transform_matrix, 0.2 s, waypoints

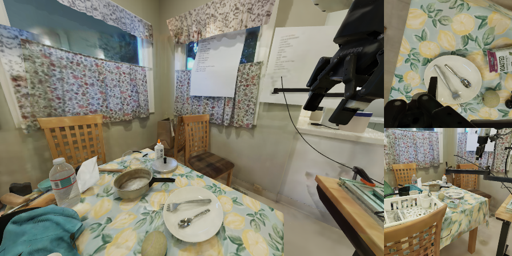R 366 124 408, 16 -13 -98, -12 98 -15, 78. Camera 497 429 434, 38 -89 -26, -91 -41 4
matrix: -0.980 -0.121 0.158 0.366 -0.142 0.981 -0.129 0.124 -0.140 -0.149 -0.979 0.408; gripper: 0.078

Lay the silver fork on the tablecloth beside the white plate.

matrix: -0.969 -0.202 0.141 0.406 -0.219 0.969 -0.116 0.116 -0.113 -0.143 -0.983 0.371; gripper: 0.072
